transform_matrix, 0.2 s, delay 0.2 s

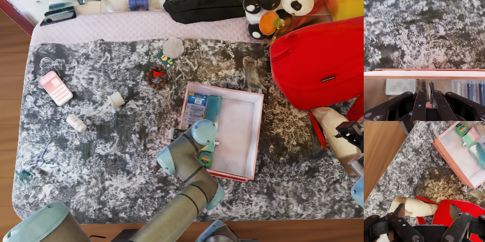R 396 -500 397, 9 -11 -99, 79 61 0, 88. L 465 -55 50, 4 17 -98, 98 -21 0, 8. Camera 328 -37 1097, 21 0 -98, -2 -100 0
right matrix: -0.602 0.794 0.088 0.396 0.786 0.608 -0.114 -0.500 -0.144 0.000 -0.990 0.397; gripper: 0.088
left matrix: 0.207 0.978 0.041 0.465 0.963 -0.211 0.169 -0.055 0.173 0.004 -0.985 0.050; gripper: 0.008

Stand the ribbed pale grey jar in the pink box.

right matrix: -0.602 0.793 0.089 0.396 0.785 0.609 -0.116 -0.500 -0.146 0.000 -0.989 0.397; gripper: 0.087
left matrix: 0.186 0.982 0.038 0.483 0.972 -0.189 0.139 -0.053 0.144 0.011 -0.990 0.160; gripper: 0.048
